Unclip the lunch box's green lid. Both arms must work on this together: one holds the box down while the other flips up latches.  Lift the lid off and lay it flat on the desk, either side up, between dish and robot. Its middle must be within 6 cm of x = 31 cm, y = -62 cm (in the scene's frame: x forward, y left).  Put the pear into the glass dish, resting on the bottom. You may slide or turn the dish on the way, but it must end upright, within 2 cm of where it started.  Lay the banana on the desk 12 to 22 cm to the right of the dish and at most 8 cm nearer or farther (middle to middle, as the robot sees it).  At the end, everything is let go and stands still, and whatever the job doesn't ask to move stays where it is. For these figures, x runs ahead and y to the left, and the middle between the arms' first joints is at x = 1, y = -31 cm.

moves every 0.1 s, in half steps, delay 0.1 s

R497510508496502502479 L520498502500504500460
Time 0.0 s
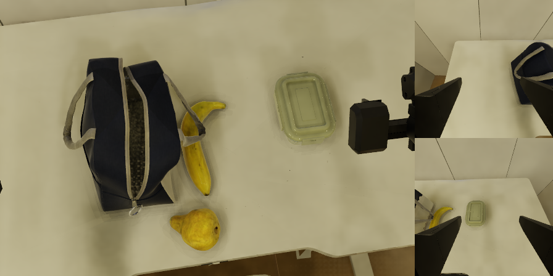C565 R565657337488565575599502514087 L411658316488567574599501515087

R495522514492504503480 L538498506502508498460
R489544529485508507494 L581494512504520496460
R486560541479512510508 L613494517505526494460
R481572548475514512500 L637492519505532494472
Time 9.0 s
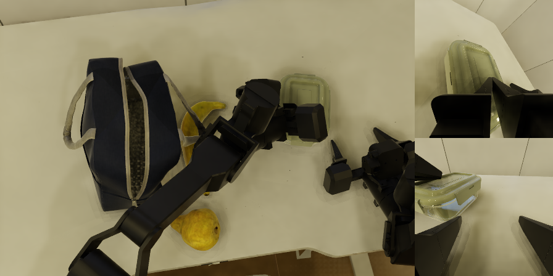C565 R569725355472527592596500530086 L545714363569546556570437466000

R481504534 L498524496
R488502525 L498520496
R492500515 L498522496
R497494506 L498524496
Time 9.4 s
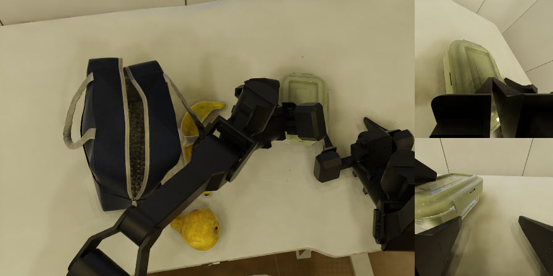C565 R567726361472527592596500529086 L545714364569546556570437466000

R498488502 L498522496
R500486498 L499522494
R502486498 L499522494
R506490499 L499524494496502504500
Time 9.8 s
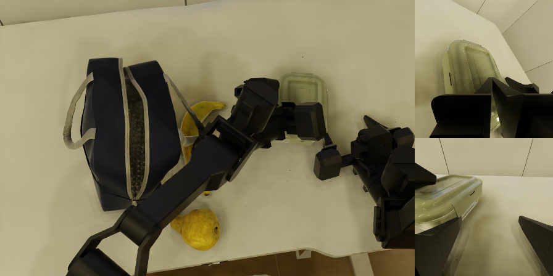C565 R566725361472529592596500529086 L544714364569546556570437466000

R512492499 L501524494
R514492499 L498522496
R514488499 L498522496
R512484497 L499524494
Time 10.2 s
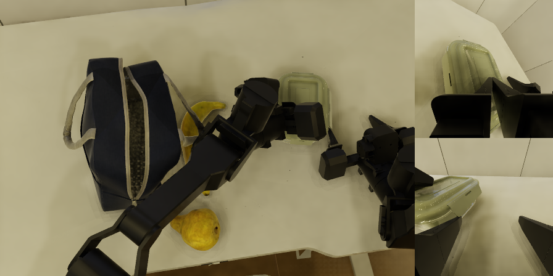C565 R569723361473529592596501528086 L545714364569546556570437466000

R510478499 L498524496
R506480499 L498522496
R506490499 L498522496
R504500482 L498524496
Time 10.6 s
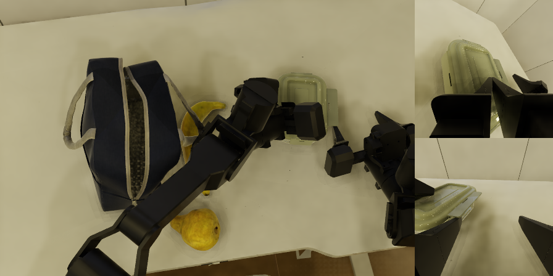C565 R570719361472527592596501529086 L544714364569546556570437466000

R501508466 L500522496
R489522449 L498522496
R477530442 L499524494
R454532453 L499522494
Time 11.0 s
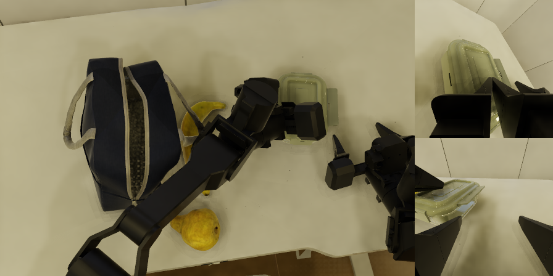C565 R569721354472527592596501529086 L544714364569546556570437466000

R443528470 L499526494
R446518495 L498522496
R459512510 L500522496
R480504522 L498522496
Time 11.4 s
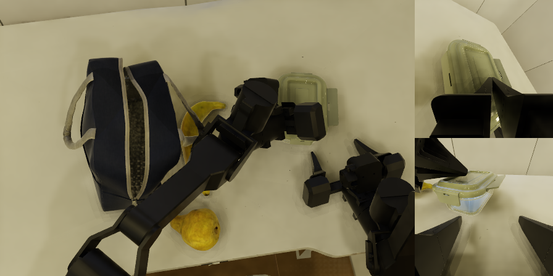C565 R559725349472527592596500529086 L544714364569546556570437466000

R492502523 L498520496
R500500516 L499524494
R501500508 L499522494
R500494502 L499524494
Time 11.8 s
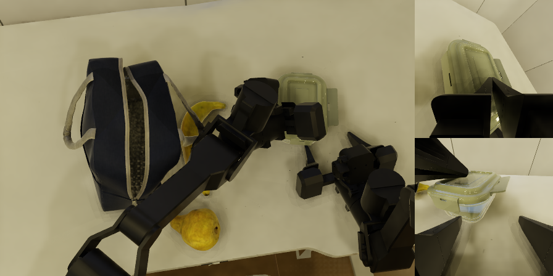C565 R558726353472528592596500529086 L544714364569546556570437466000

R500488502 L500524496
R500486498 L500524496
R500486496 L498522496
R501494490 L499522494
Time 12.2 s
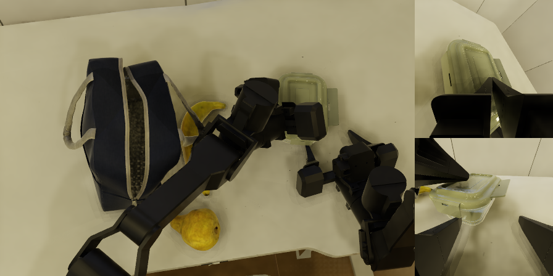C565 R558724353472528592596500529086 L545714364569546556570437466000

R499496488 L499522494
R499492486 L499522494
R499490486 L498522496
R499484486 L498522496
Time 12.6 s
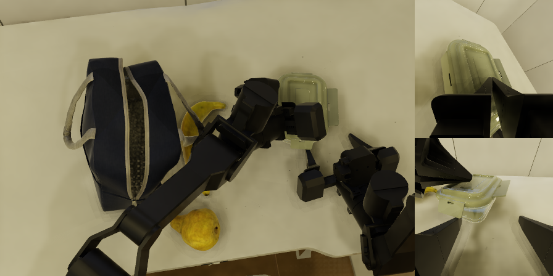C565 R557723350472528592596500530086 L545714364569546556570437466000

R499480488 L498522496
R499484492 L498524496
R501490494 L498522496
R502496496 L498522496
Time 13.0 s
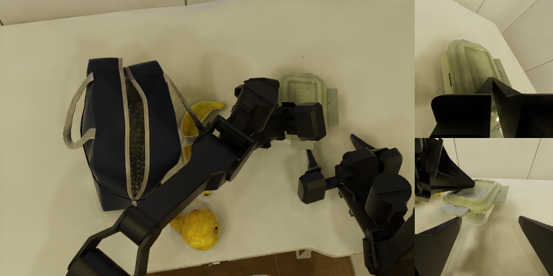C565 R557719348472527592596500529086 L545714364569546556570437466000

L499522494
L499522494
L499524494
L500522496
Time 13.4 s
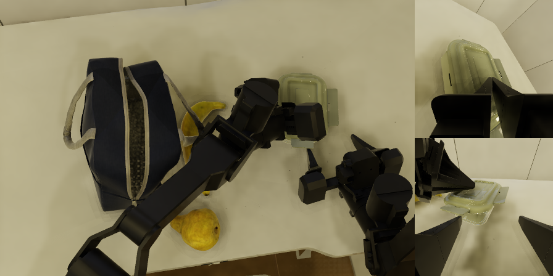C565 R557719348472527592596500529086 L545714364569546556570437466000

L500522496
L500522496
L496522496
L496524496
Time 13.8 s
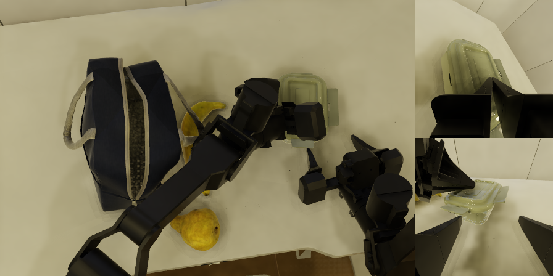C565 R557719348472528592596500529086 L545714364569546556570437466000

L498522496
L498522496
L500508496
L502494498
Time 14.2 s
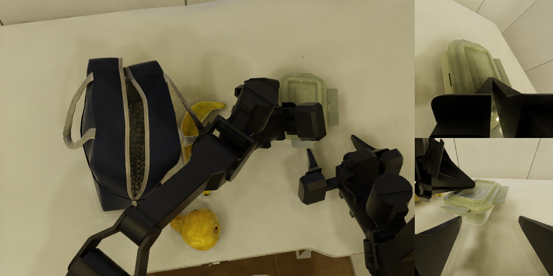C565 R557719348472528592596500529086 L545714364569546556570437466000

L501470494
L497450490502502504500
L482436454515506513500
L463434420524510522500
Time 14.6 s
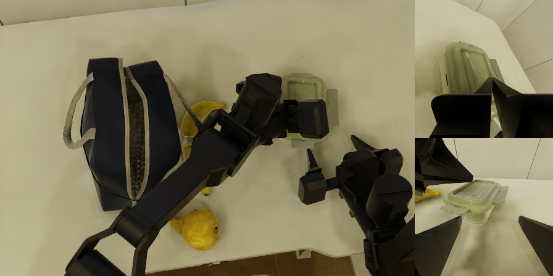C565 R557719348472528592596500529086 L544708361568550554572439466000

R497498486 L455442401528512527500
R497496470 L455442399530512527500
R504480476480520518480 L455442399530512527500
R513468491461542534480 L455442399530512527500
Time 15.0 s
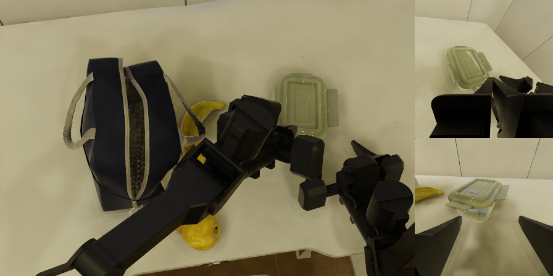C565 R557718345473528592596502528079 L536695342564550558576460449000

R522462506443562551493 L462448412526510523500
R525452514438570556509 L465454424522508520500
R518452520442574563500 L477468448515506513500
R508458521448576565500 L483482466509504509500
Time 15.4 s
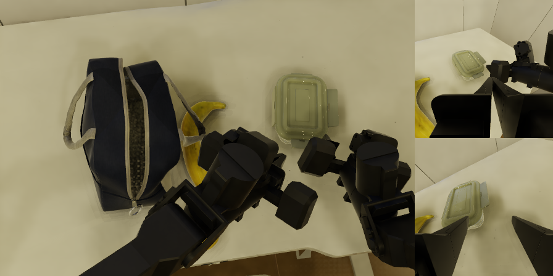C565 R561711346498558582591535478065 L529684326562550561576481438000

R498466524457580568500 L491494489
R489474527461582571500 L496498496
R479482530467586569500
R471484531471588568500
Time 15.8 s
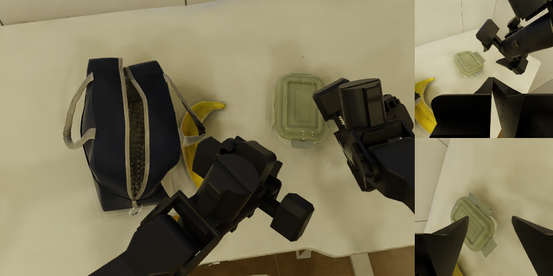C565 R560705351506581559541552425065 L527682323561549562576485437000

R461492534480590564500
R454496538484594561500
R440506540491600553500
R430512543495604548500
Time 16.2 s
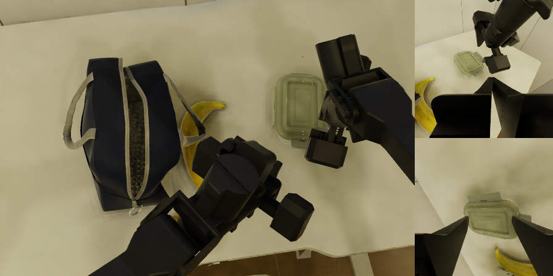C565 R552704358504590544465542416065 L527682323561549562576485437000

R432516540498594540500
R438512536499584534500
R461508524498556522500
R476506516499532514500
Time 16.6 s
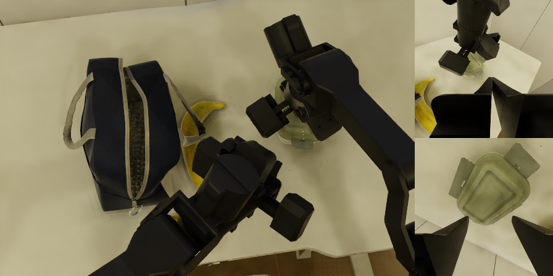C565 R540707365509592539415527455065 L527682323561550562576485437000

R489502507499512506500
R496498504
hold
hold
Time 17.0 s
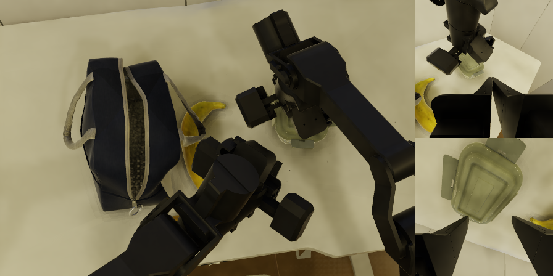C565 R538708367509592537409523465065 L527682323561550562576485437000

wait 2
R500516498
R500532496
R500540496
R500534500
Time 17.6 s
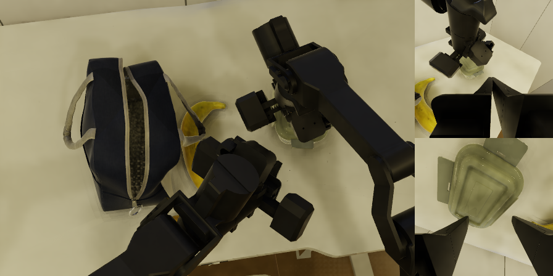C565 R538711366509592537410523464065 L527682323561550562576485437000

R504528502
R506524503
R504518502
R498518500
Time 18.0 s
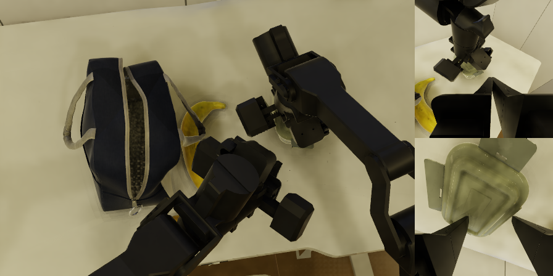C565 R538716367509592538410524464065 L527682323561550562576485437000

R500516498
R500512498
R500512496
R500512496
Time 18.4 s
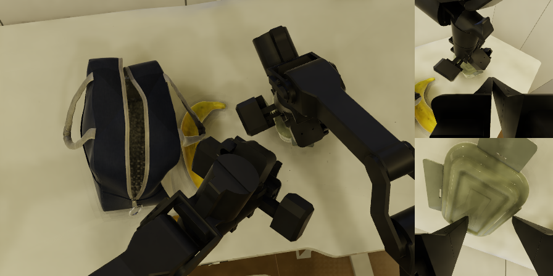C565 R538716367509591540410524465065 L527682323561550562576485437000

R500512496
R500512496
R500512496
R500512496
R500512496
R500512496
R500512496
R500512496
R500512496
R500512496
R500512496
R500512496
R500512496
R500512496
R500512496
R500512496
R500512496
R500512496
R500512496
R500510496
R500512496
R501512492496484498500
R503514488496468496500
R504514482493454493500
R502514480489448491500
R508514479487442487500
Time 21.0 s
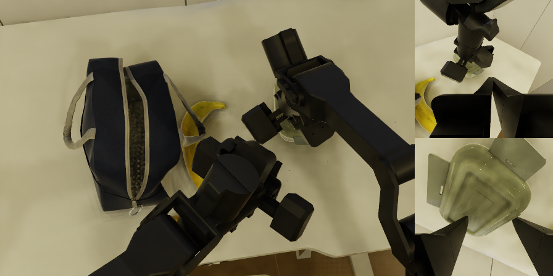C565 R539716366502592540420526445066 L527682323561550562576485437000

R510512479486436483500
R512514479486430481500
R512514479488426479500
R518514480492422477500
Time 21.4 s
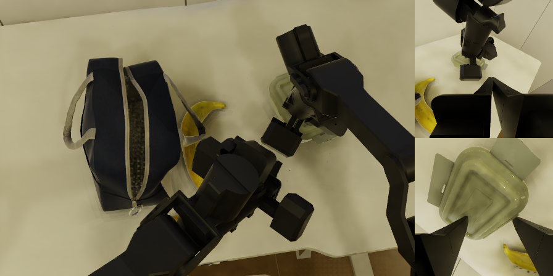C565 R541716363496595532456527414067 L527682323561550562576485437000

R520512482494418477500
R524514484496414478500
R525514486498412478500
R525512490502412478500
